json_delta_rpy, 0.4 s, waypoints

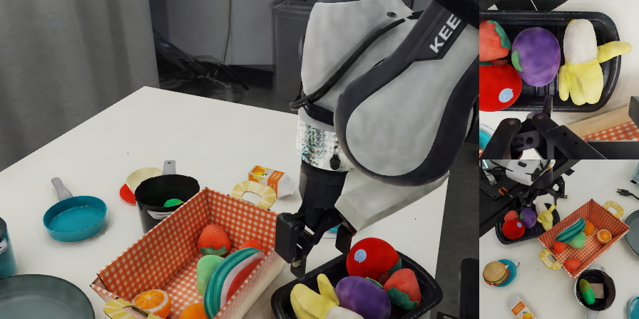R 384 -85 121, 0 0 -100, 52 86 0, 78. Camera 298 379 556, 35 -78 -52, -91 -40 0

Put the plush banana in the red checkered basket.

{"arm": {"position": {"x": 9.9, "y": -7.5, "z": -60.8}, "rotation": {"roll": 0.5, "pitch": 0.2, "yaw": 3.0}, "grip": 0.88}}
